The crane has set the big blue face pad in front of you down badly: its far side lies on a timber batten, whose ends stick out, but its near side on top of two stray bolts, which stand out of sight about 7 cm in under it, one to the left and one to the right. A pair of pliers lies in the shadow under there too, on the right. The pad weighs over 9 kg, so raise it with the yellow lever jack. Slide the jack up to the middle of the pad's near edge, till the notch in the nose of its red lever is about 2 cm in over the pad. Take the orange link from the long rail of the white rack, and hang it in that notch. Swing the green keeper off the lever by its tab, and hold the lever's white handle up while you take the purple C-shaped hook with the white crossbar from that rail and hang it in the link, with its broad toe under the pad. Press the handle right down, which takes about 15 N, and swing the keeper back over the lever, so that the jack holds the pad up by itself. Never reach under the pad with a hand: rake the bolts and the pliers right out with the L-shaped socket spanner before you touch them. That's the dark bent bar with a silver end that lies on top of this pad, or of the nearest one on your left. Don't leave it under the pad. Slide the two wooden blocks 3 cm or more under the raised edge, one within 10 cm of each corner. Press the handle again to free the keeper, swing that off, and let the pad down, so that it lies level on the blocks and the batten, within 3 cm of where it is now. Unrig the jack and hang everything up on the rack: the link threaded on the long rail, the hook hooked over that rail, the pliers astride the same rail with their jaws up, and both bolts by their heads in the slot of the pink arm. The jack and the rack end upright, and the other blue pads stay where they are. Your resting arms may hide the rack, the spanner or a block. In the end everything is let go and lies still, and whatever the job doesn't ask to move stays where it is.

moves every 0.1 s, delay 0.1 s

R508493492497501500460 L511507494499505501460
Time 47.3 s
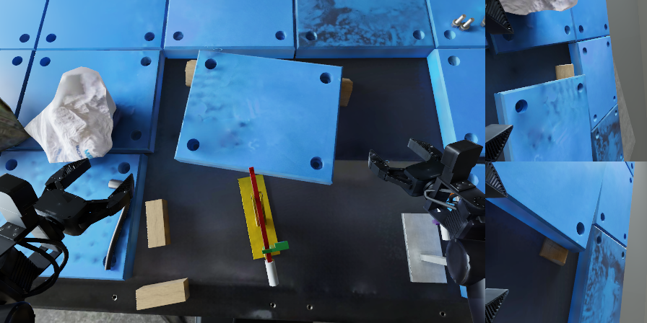C575 R584658304480559578597500525103e577582177 L421630285527558577594500467104e423564156

R516487484495503499460 L522514489499510501460
R528477475492505498460 L537524480498516502460e469486501
R533473467490506498475e521477476 L546530475497521503473e462486505
R538471466490506498490e523475477 L550534469495524503488
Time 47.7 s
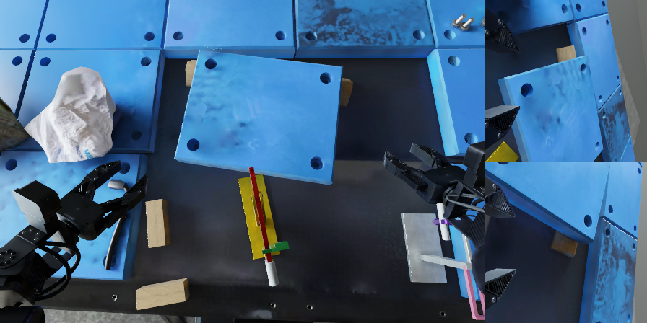C575 R591652296484567573598502519062e580579172 L431636280538559571587502451063e418562157

R539477462488505497500 L549533472496522502495
R540483461487506497500 L549531474497522502500
R542489461487507497500 L550530475497522502500
R542498461488507498500 L549529476498522503500
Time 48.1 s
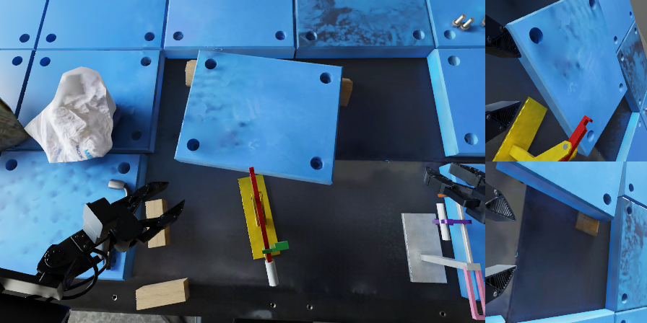C575 R607644281492579560599502510056e587570166 L452650268556564552567502426056e408562162

R542505462488507498500 L549529476498522503500
R536509466489506498500 L549529476498522502500
R529508472491505499500 L549528478498522502500
R520506480493503499500 L541524482498519502500
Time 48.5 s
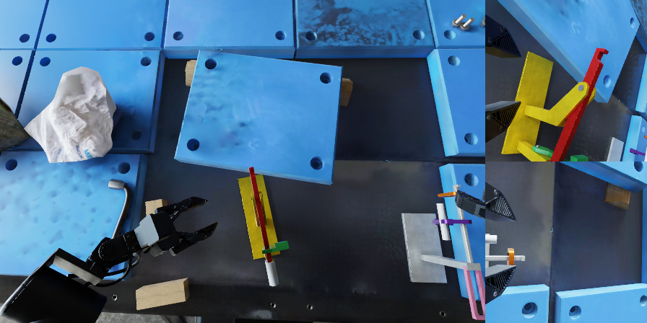C575 R623647265499589546600501500056e591566164 L474664255567569527536501407056e405569171

R514503487496502499500 L535519487499516501500
R506501494 L523514492499511501500
R503501497 L516508496500507501500
L507504499500503501500
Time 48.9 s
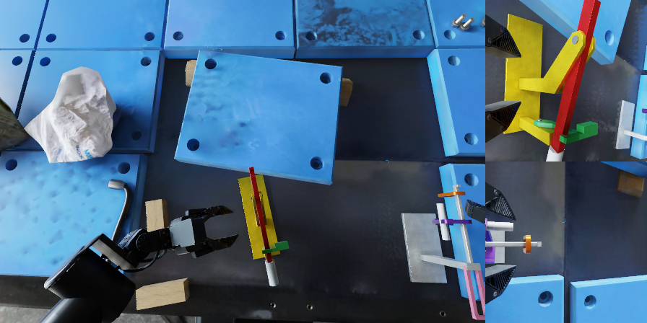C575 R626648262501590543600500498056e593565164 L484670250569571515521500402056e406575178

L503501499
hold
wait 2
R500510504 L512512501
R501519508 L523523503
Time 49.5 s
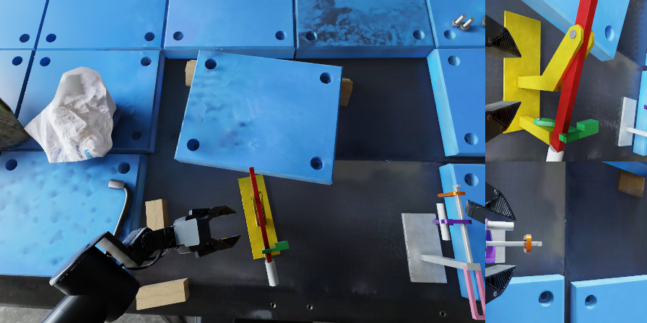C575 R627649262501590543600500498056e593566165 L486673250569571513519500402056e408577180

R500527513 L529526505
R500530515 L529525507
R498525513 L527524506
R499518510 L526523506
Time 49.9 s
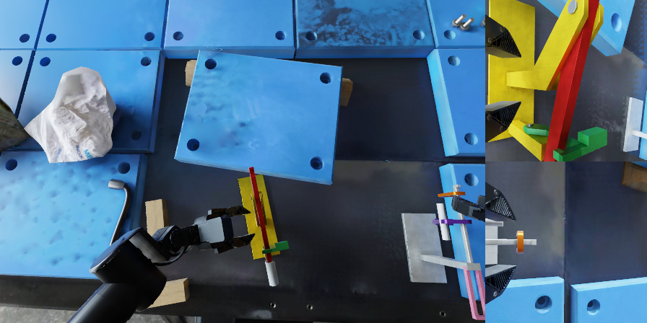C575 R627660266501591542600500498056e594569170 L497683251569571513519500402056e416583185

R500515509 L519517505
R500515509 L514511505
R499509506 L507505504
R499503503 L503501502
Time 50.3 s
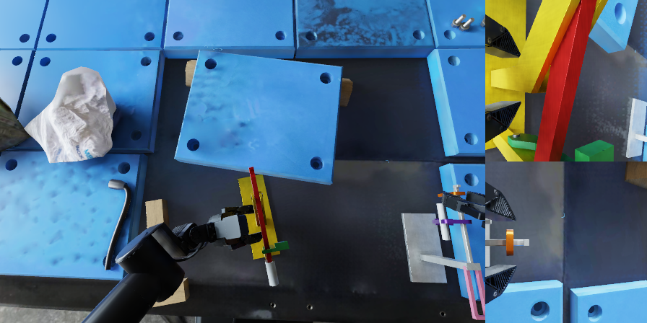C575 R627665269500591542600501498056e594572174 L503689252569571513519500402056e421587189

hold
hold
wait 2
R500500500500500500460 L500500500500501500460
R500499500500500500460 L500500500500501500460
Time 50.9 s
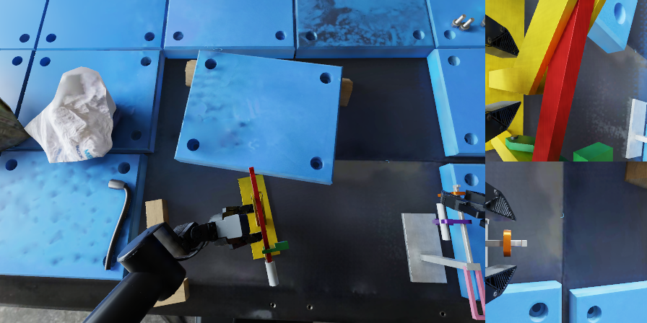C575 R627665269501590543600500498046e594572174 L503689252569571513519500402046e422587190

R500499500500500500460 L499500501500500500460
R500499500500500500470 L499501500500500500473
R500499500500500500470 L498501501500500500477
R500499500500500500470 L498501501500500500477
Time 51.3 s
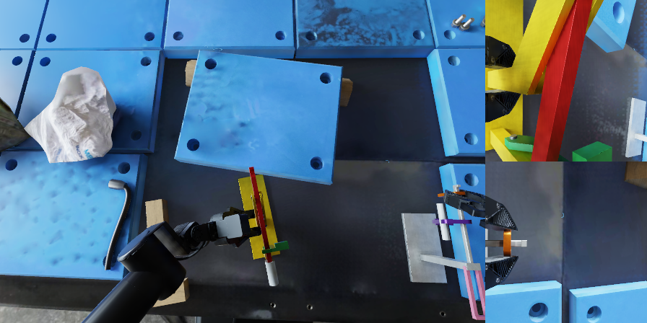C575 R627665270501590543600500498032e594572174 L504689252569571513518500402024e421587190

R501492502 L495500505500504500477e491501512
R500484503 L492499509500507500490e488502519
R500487516 L488500514501510501490
R500495526 L488500517501510500490
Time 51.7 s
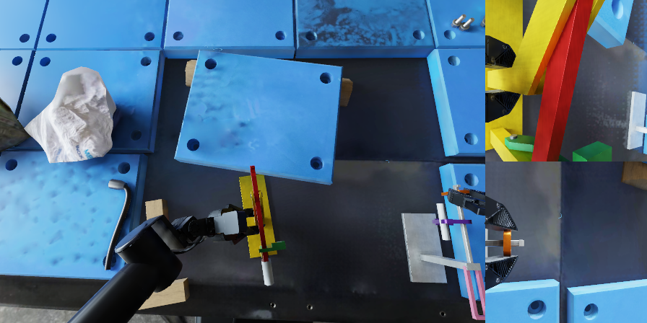C575 R627661271501591542600500498032e595572176 L502689254571571506509499400024e419588196

R499498533 L487500520501510500490
R499498534 L487500521501509501490
R481494530 L487500521501509501490
R462490526 L486500521501509501490
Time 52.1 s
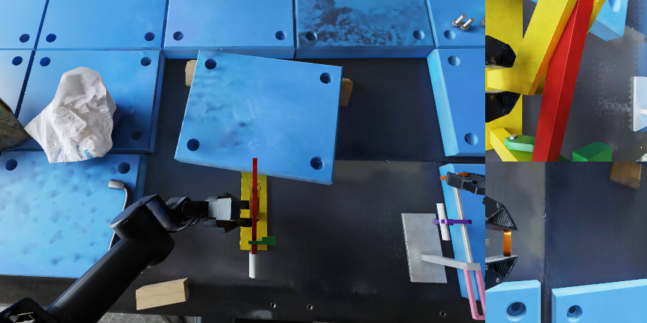C575 R626660283502591542600499497032e595576184 L498688258571570495493499400024e417589206

R444489521 L486501520501509501490
R440488517501500501490 L487501520501508501490
R437490514501501501490 L491501515501504501490
R436492514501502501490 L495501510
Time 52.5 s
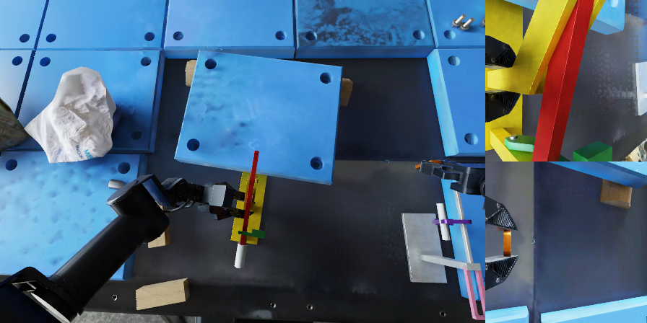C575 R607657289503591541600499496032e588581188 L495689263570570487482500402024e417590214

R436494513501502502490 L497501505
R436493514501502502490 L497501505
R437494512501502501490 L497501505
R434494513502502502490e459510510 L497501505
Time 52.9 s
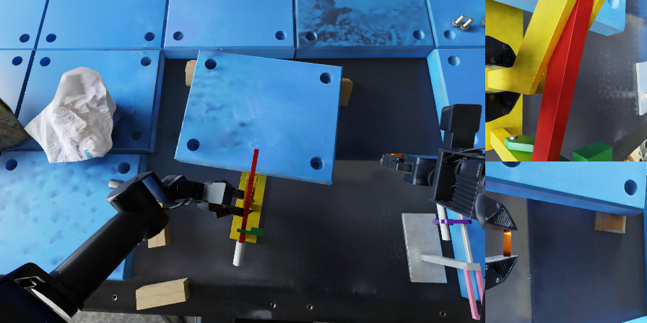C575 R580654293505591541600498492032e570589193 L495689264570570487481500402024e417590215

R434495512501502502490e459507510 L496501505
R437495511500502501490 L496501505
R435494512501502502490 L497501505
R437495510501502502490 L497501505
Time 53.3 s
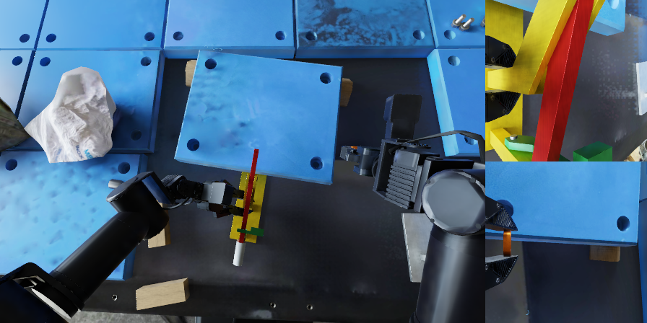C575 R553652298505590542599500488032e557592197 L495689264570570487481500402024e417590216

R442497508500502500490 L497501504
R440498509499502500490 L496501505
R441498509 L497501505
R444498508500500501490 L497501505
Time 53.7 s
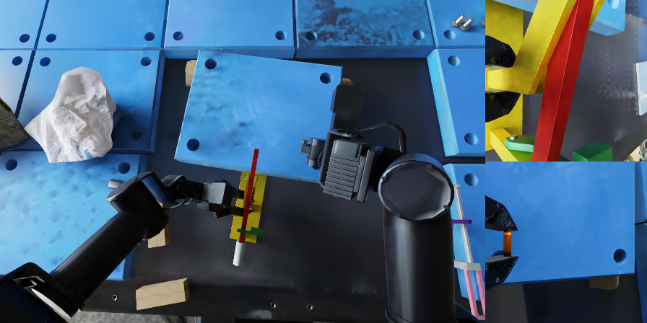C575 R531651301508591541599499483032e554593202 L495689264570570487481500402024e417590216

R448498507 L497501505
R451499506 L496501505
R456499507 L496501505
R458499506 L497501505
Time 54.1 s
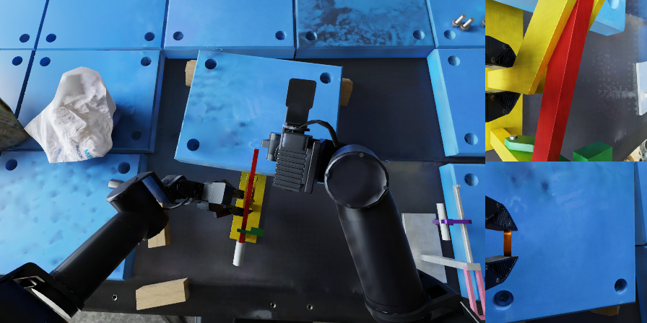C575 R512651304508591541598500482032e552593210 L495689264570570487481500402024e417590216

R465500505 L497501505
R471500504 L497501505
R481499503 L496501505
R486499503 L496501505
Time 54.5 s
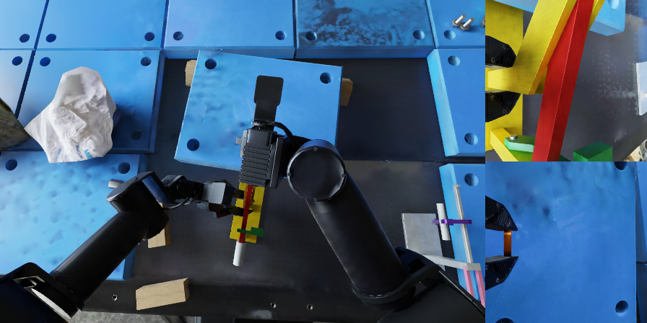C575 R502651305507591541599500483032e551592216 L495689264570570487481500402024e417590216

R493500502e506499510 L497501505
R497500500e507499507 L497501505
L497501505
L496501505
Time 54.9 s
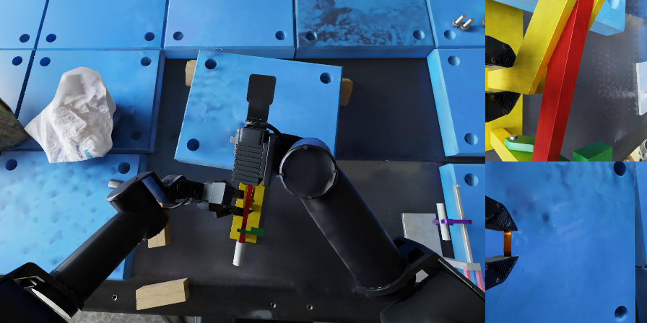C575 R500651306507591542599500483032e552592219 L495689264570570487481500402024e417590216

L496501505
L497501505
L497501505
L497501504
L496501505
L497501505
L497501505
L497501505
L496501505
R500500497500501500490 L496501505
R501500494 L497501505
R500501492 L497501505
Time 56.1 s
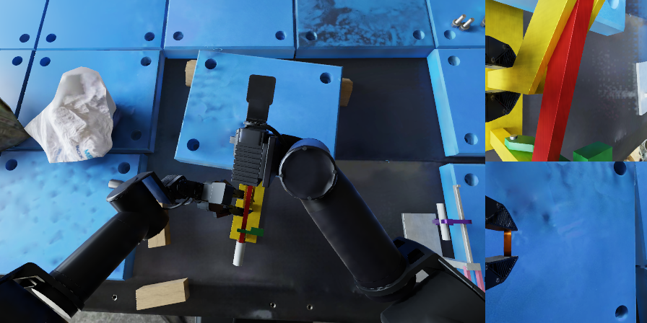C575 R499650305507591542598500482032e553592219 L495689264570570487481500402024e417590216

R501501492500501500490e514500502 L497501505
R499501486e517500500 L496501505
R499501484 L496501505
R495501480 L497501505
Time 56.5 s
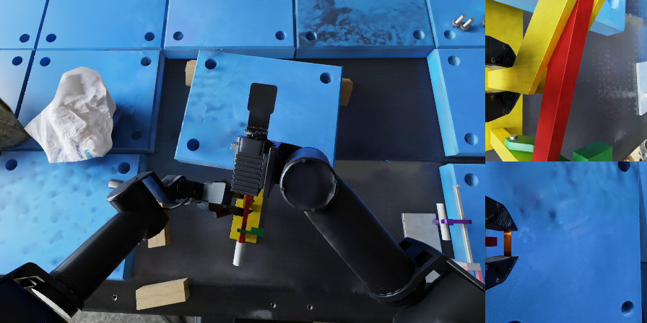C575 R499651300508591542598500481032e557592217 L495689264570570487481500402024e417590216

R496502478 L497501505
R497506486 L497501505
R498511494e509499504 L496501505
R500512499e510499508 L496501505
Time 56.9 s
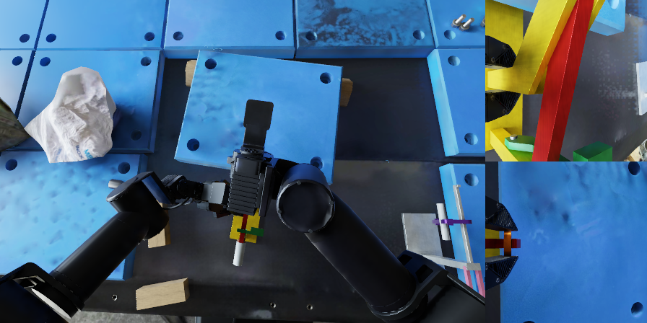C575 R498653294507591541598501481032e558593214 L495689264570570487481500402024e417590216

R501511501 L497501505
R500506501 L497501505
R500502501 L497501505
L496501505
